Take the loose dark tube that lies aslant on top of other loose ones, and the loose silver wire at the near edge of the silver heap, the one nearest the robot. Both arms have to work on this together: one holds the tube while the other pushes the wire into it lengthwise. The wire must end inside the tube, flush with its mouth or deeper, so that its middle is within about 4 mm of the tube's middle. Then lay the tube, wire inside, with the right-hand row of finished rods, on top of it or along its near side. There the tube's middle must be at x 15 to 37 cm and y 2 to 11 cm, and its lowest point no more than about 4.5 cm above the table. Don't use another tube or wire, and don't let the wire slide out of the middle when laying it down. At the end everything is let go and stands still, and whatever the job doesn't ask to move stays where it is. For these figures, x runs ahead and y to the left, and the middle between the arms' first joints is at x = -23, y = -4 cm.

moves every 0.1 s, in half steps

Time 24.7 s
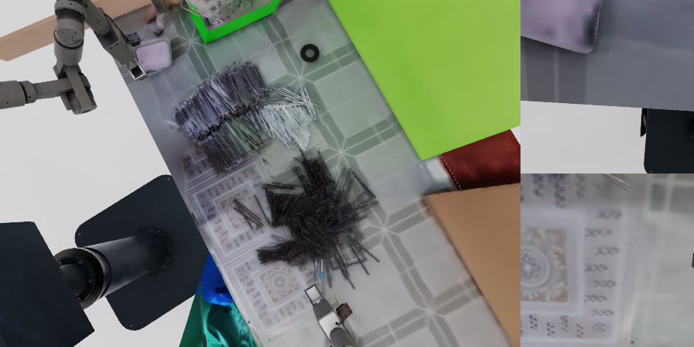C584 R539736187501600502553501415083e506707151 L412737352502600499553498415083e376715336

R497498510502496499479 L507498489500504500480
R496498521505494496479 L514498479500508497480
R497498525506494498486 L518498475499510496487
R497498525506494498500 L517498473500510497505
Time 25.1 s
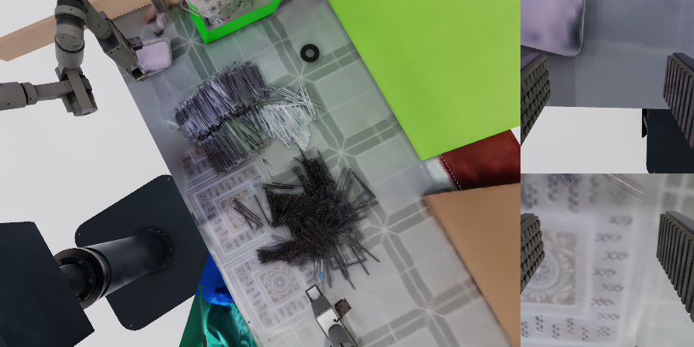C584 R539735190502600504556502417058e505707152 L414736349504600499548498413059e377715335

R497498525506492498506 L517496473500510497505
R496498527506492498500 L517496473500510497500e500498503
R494498525505494496500 L516496475500510497500e498498507
R497500518503496498500e502498496 L510498484500508497500
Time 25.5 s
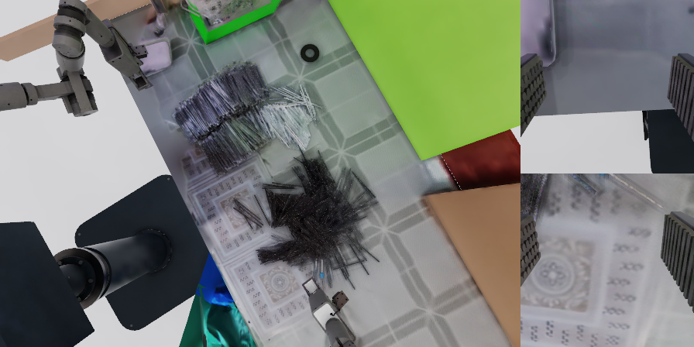C584 R537735195503600507561504421060e504707154 L418735344506600500542497409061e378715334

R498500520504494499500e503498495 L513500482499506498500
R499498521505494496500 L515498478499508498500
R496498524505494496500 L516496475500510497500
R494500525506492498500 L517498473500510497500e499498506
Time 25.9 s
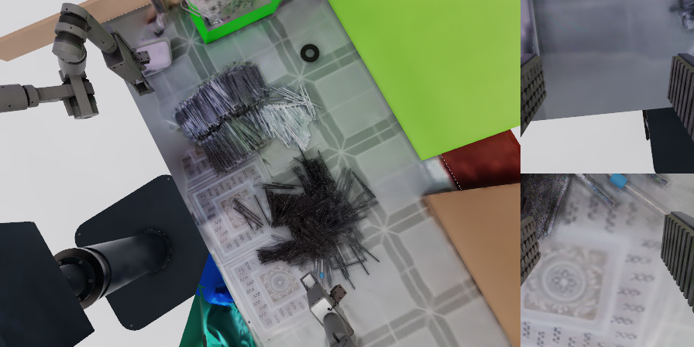C584 R537734199504599510565505424060e505707154 L420735339508600499536496407061e380715333

R496498527506492498500 L517498473499510496500e497496510
R496498527506494498500 L514498479500510497500
R496498527506494498500 L516498475500510497500
R497498518504494499500 L512498480500506497500
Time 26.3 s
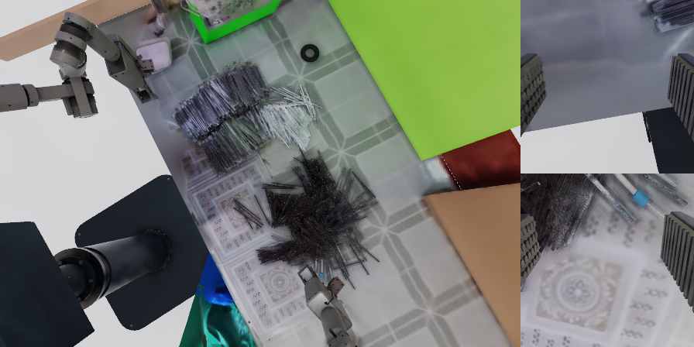C584 R536734204504599514569507428060e504707156 L423735335510600499530496405061e380714334

R497500518503494498500 L512498480500506497500e499496508
R496500524505494496500 L517498476500510497500e500494513
R494498525506494498500 L515498478500510497500
R494498525504494499500e502498499 L517498476500510497500
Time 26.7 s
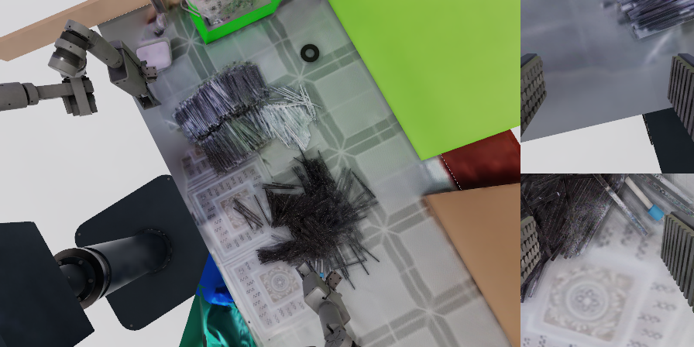C584 R535734208505598517572508431060e503707157 L426734331511599498524496403061e380714334

R496500527506492498500e502498499 L517498476500510497500
R497500525506492498500 L517498473500510497500
R496500524506494498500 L517498473500510497500e503492508
R497500518503496498500 L512498480499508498500e501492514
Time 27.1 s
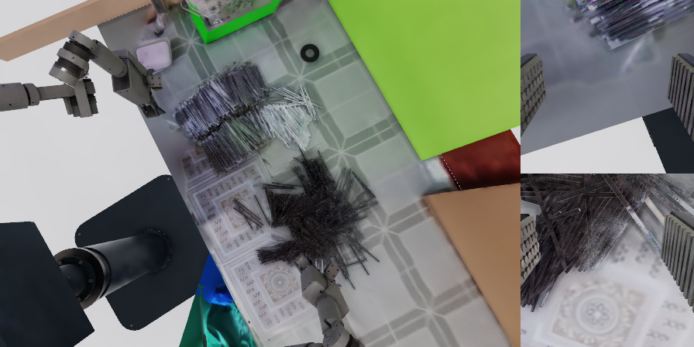C584 R535733214505598521576510436060e503707158 L430734325514599497515495401061e382713334

R497500518503494498500 L510498484500506497500
R496498524506492498500 L515498478500508497500
R494498525506494498500 L517498476500510497500
R494500525506494498500 L518498475500510497500
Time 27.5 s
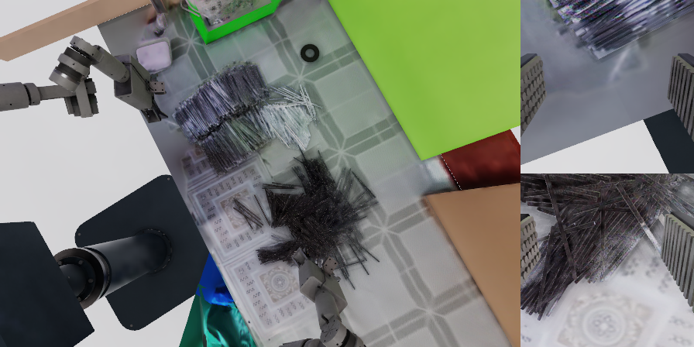C584 R534733218505597524580510440060e502707159 L433733321515599497510495401061e383712334

R496500527506492498500 L517498473500510497500
R496500527504494499500 L517498473500510497500e505494503
R494500525504494499500 L516498475500510497500e505492506
R495500519504494499500 L512498486500506497500
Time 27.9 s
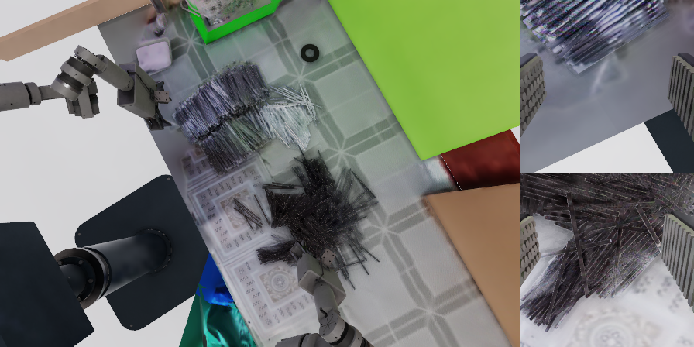C584 R533733223505596527583511445060e501707161 L436733316517598496503495400061e385711334

R495500519506494498500 L513498482500506497500
R496500524506494498500 L517500476500508497500
R494500525506494498500 L517500473500510497500
R494500525506494498500 L516498475500510497500
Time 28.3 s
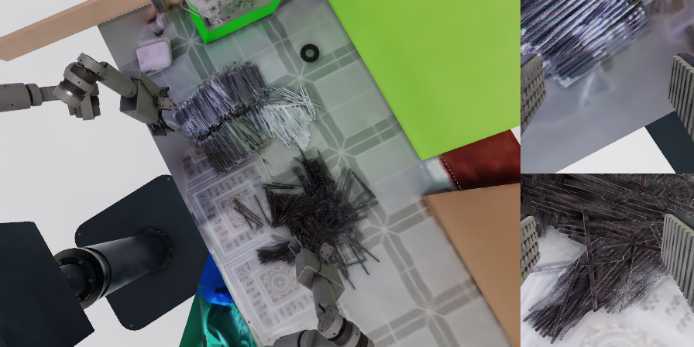C584 R532733228505595531586512450060e501707162 L439733312519598495497496400061e386711332

R494500525506494498500e502498499 L518498475499510496500
R494500525506492498500e502498499 L518498475499510496500
R496500524503492498500 L516498475500510497500
R497500518504496499500 L512500480500506497500e507492505
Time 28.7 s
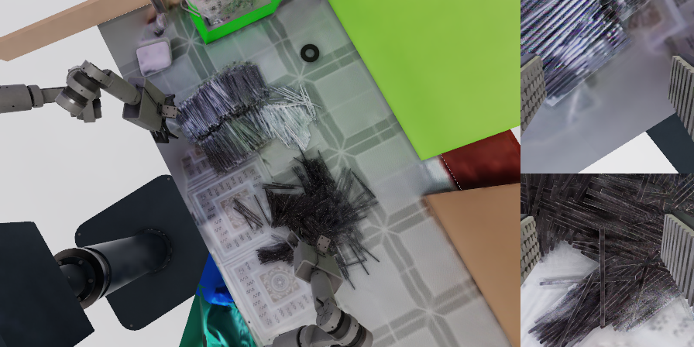C584 R531733232504594534589512455060e501707162 L442733307521598494489496401061e388710331

R496500521504496499500 L513500482500506497500e506492508
R496500524504494499500 L515500480502508499500
R494500525506492498500 L518498475500510497500
R494500525506494498500 L517498473500510497500
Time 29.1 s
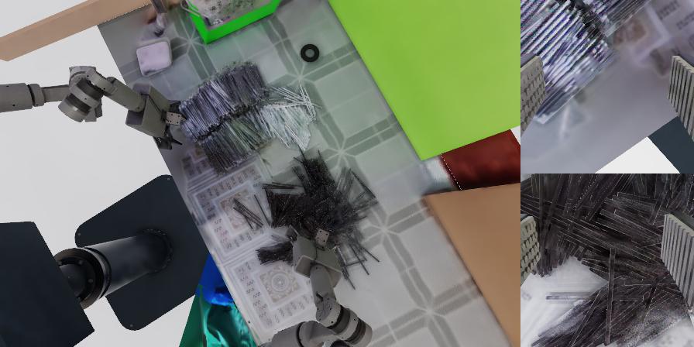C584 R531733237503593537591513460060e500707163 L445733303522597493484497401061e389709332

R494500525506494498500 L516498475500510497500
R494500525506492498500 L517500473499510496500
R493502526506492498500 L518500475499510496500e507490505
R495500519504496499500 L513500482500508497500e507488509
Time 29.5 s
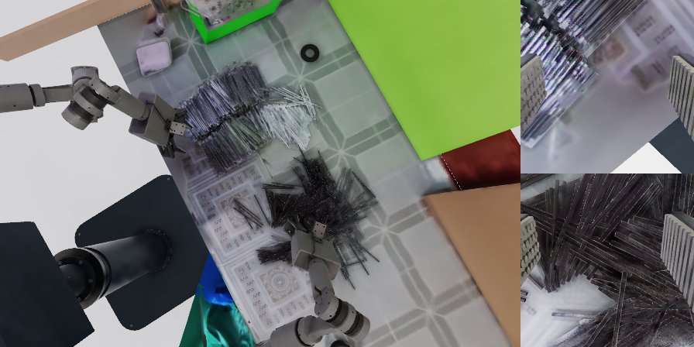C584 R530733242502592540593513465060e499707164 L448733297524597491476497403061e391708331

R495500519504496499500 L513498484502506499500
R496500524506494498500 L514500479500508497500
R494502525506492498500 L517500473500510497500
R494502525504492499500 L516500475500510497500
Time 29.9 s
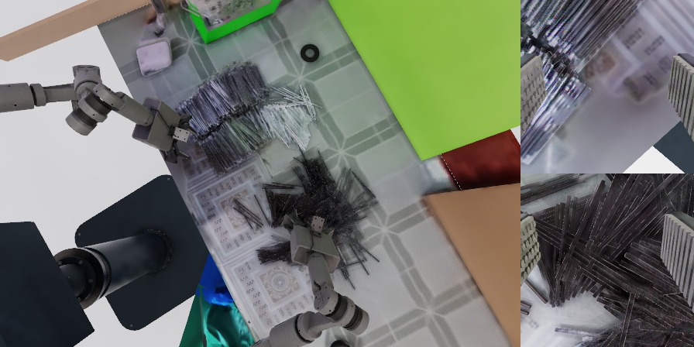C584 R529734246502590543595512470060e499707165 L451733294525596490471497404061e392707331

R494500525504494499500 L517498473500510497500
R496500527506494498500 L518500475500510497500e511488507
R494500525506494498500 L518500475499510496500e510486510
R495500519504496499500 L512498486500506497500
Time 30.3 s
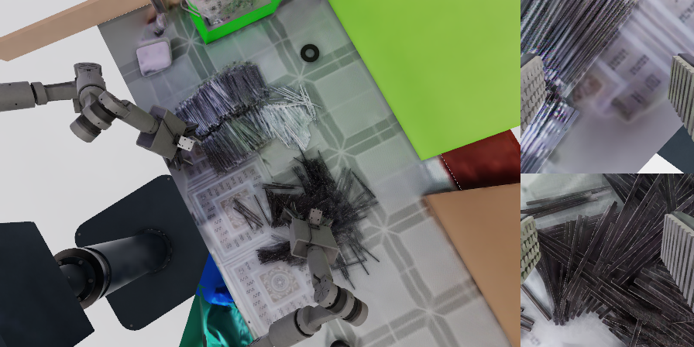C584 R528734251500589546596512476060e498707167 L455733289526596488464498407061e394705331

R495500519504494499500 L512500483500506497500
R493502523506492498500 L517500476500510497500
R494502525506494498500 L517500473500510497500
R494500525504494499500 L517500473500510497500
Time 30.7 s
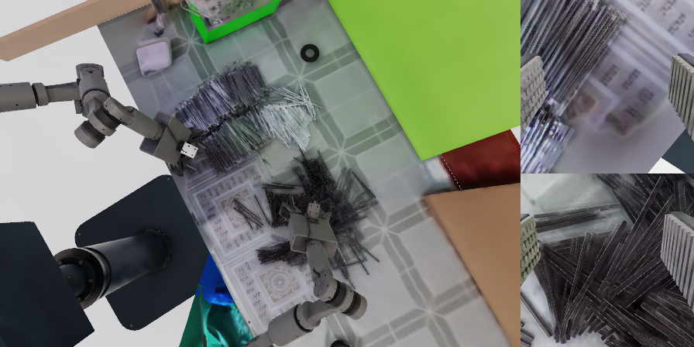C584 R527734256499588548598512481060e497706168 L458733284527595486458499409061e396704330

R494500525504494499500 L517500473500510497500e512484506
R494500528506494498500 L518500475502510496500e512482508
R493502526507492499500 L517498479502508496500
R495502519504494499500 L512500480500506497500
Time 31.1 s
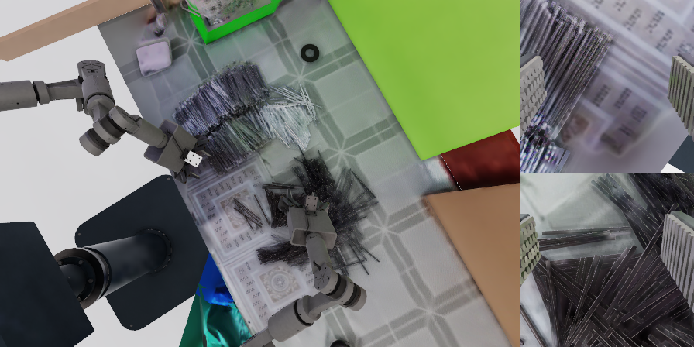C584 R526735261497586551599511487060e497706169 L461733280528595485452501412061e398701331

R497502518504496499500 L513500482500508497500
R496500524506494498500 L515500478500510497500
R494500525506494498500 L517500473500510497500e512484503
R494502525506494498500 L517500473500510497500e512482506
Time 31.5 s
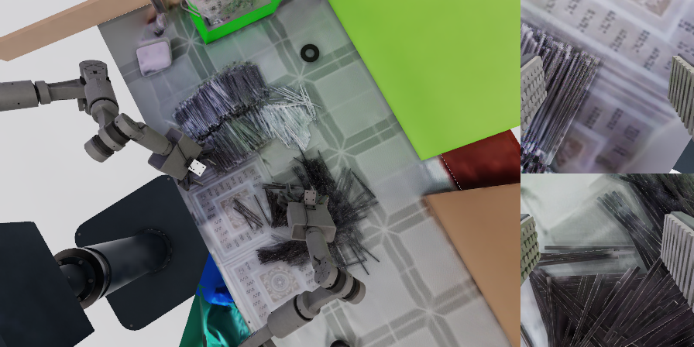C584 R526735265496584554599510492060e496706170 L464734274529594483446502416061e400700330

R494502525504492499500 L518500478502508496500
R494502525504492499500 L518500475499510496500
R493500526507494499500 L517502473499510496500
R495500519504496499500 L512500483500506497500
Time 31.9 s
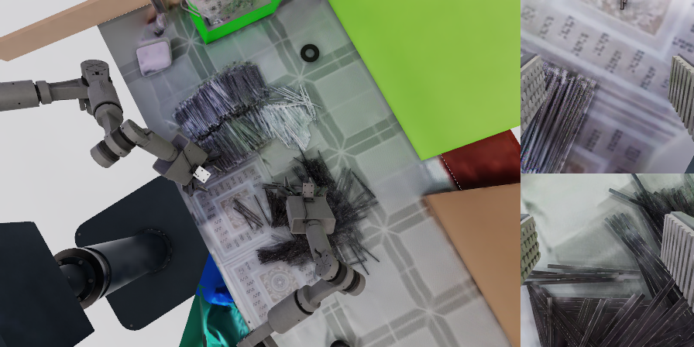C584 R524736270493583556600509498060e496705172 L467734270530594481441503419061e402698329

R497502518504496499500 L512500480500508497500e512482506
R496502524506494498500 L517500476500510497500e515478506
R494502525506494498500 L517502479503510498500
R493502526504494499500 L517500476500508497500
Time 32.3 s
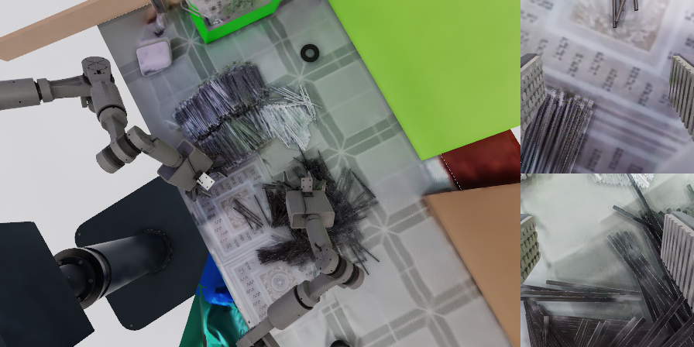C584 R524736274492581558600508503060e495704173 L470735267530593480436504423061e404695330

R494502525506492501500 L517500473499510496500
R494500525507492499500 L517502473500510497500
R494502525506494498500 L517502473500510497500e514480499
R495502519 L514500479500508497500e512480506
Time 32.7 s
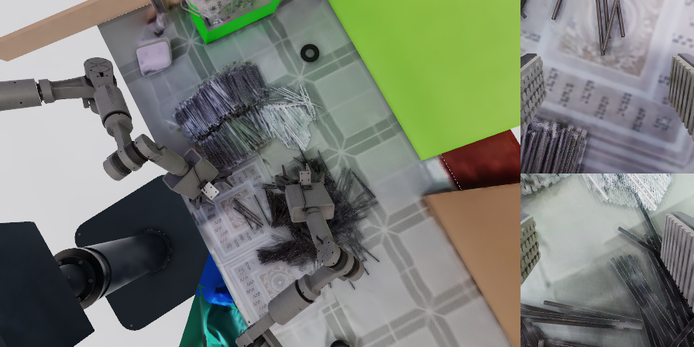C584 R523737279489579560599507509060e495703175 L473735260531592477431505428061e406693328

R495502519504496499500 L513500484502506496500
R495502522506492498500 L515502478502508496500
R494502525504492499500 L516502475500510497500
R494502525504494499500 L517500473500510497500e513482497
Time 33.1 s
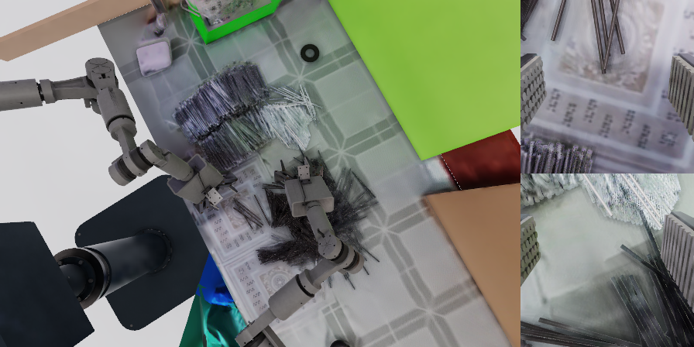C584 R522738284487578562599505515060e495702177 L476736257531592476427507433061e408691327

R496500527507494499500 L517502473500510497500e514480499
R494502525507494499500e507492502 L518502475502510496500
R495502522504494499500e507490502 L518500478499508496500
R497502518503496498500 L512500480500508497500
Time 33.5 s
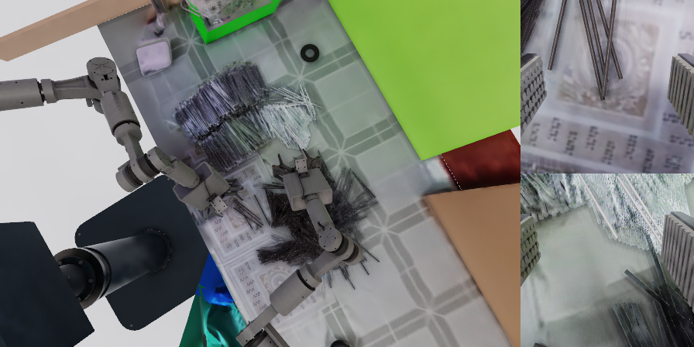C584 R521739288484575564598504520060e496700179 L479736252532591474423509437061e410688326

R497502518504496499500 L511502481500506497500
R497502518504496499500 L512500480500506497500e511480501
R497500518503496500500 L509500483500508497500e512476503
R497500515503496500500 L511500488500506497500
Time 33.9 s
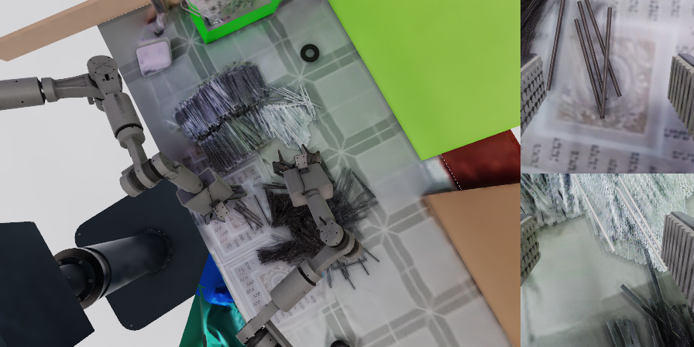C584 R520740292482574564597502524060e496698180 L481737249532591473420511441061e412685325

R498500514504498499500 L510500487500504497500
R496500514504498499500 L509500485502506499500
R496500511 L507500487e510482500
R497500510503498500500e509492498 L508500488500504497500e508480504
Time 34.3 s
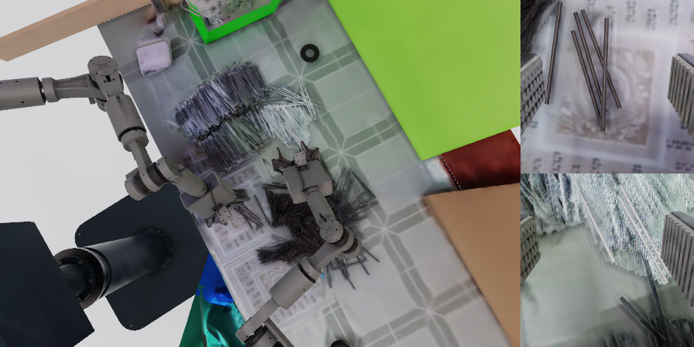C584 R519740294481573566597502526060e496698181 L483738246532591472418511444061e414684324

R499500511e509492498 L508500491
R501500507502498499500 L507500492499504498500
R499498508 L505498491
R499500508503498500500 L504498492
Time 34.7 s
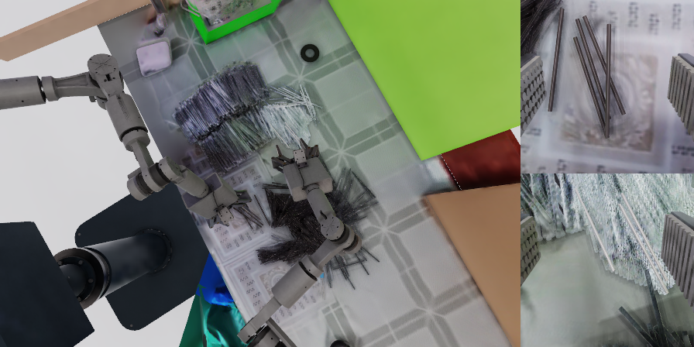C584 R519740295481573566596501527060e497696182 L484738246532590471417512445061e414683325

R498500507 L504500492502502499500e508482501
R498500507 L504500492e510480503
R498498507 L506498495502504499500
R498498507502498499500 L505498493
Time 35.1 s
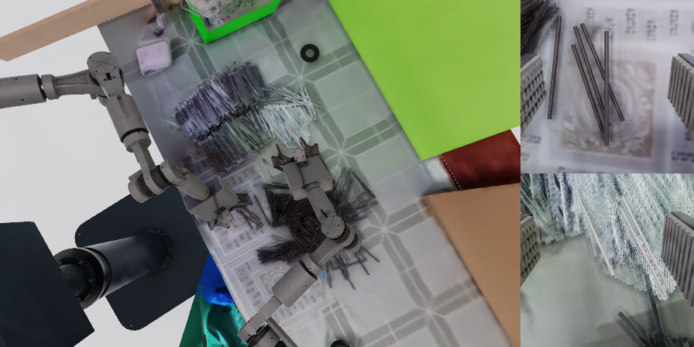C584 R519740296480572566596500529060e497696182 L485738244532590471416512447061e415680325

R499500506 L503498495
R499498506 L503500495
R499498506 L504500492500502497500
R498498507503500500500 L504498492e507484502
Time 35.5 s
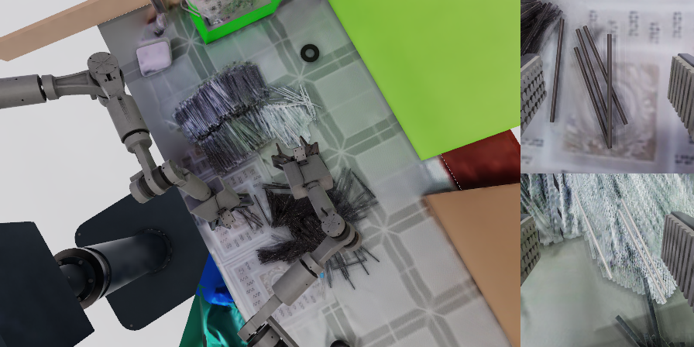C584 R519740297480572566595500530060e497695183 L485738243532590470416513447061e416679324

R498500507 L504498492500504500500e508480504
R499500506 L505498496
R499500506503498500500e508496497 L505498493
R498498507e508496497 L504500492
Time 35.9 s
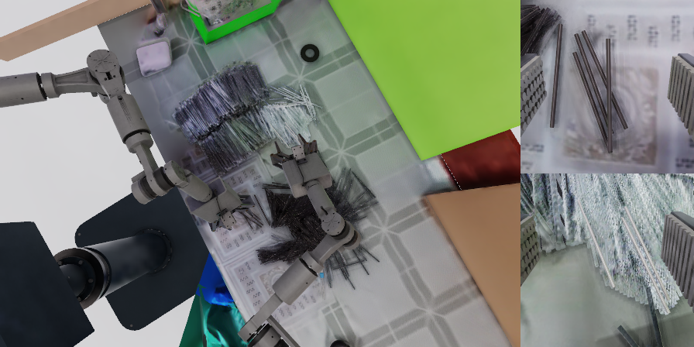C584 R518741298478571567595500531060e497694183 L486738243532590470415513448061e417677325

L503498495
Le504490505
Le502490506
hold
